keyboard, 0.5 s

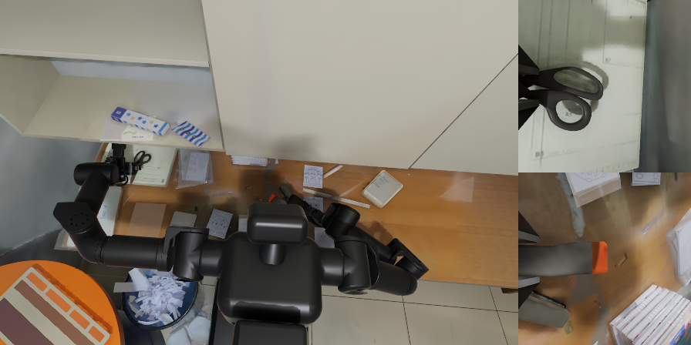R 152 1126 483, -51 69 52, 51 -24 82, 33. L -542 1088 661, 1 81 58, 100 0 -2, 25. Camera 1209, 2 86 51, 100 -2 0

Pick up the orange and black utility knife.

R> a69 r3 w24 i3 q17 l3 x33 L> a72 f5 w18 q12 x25
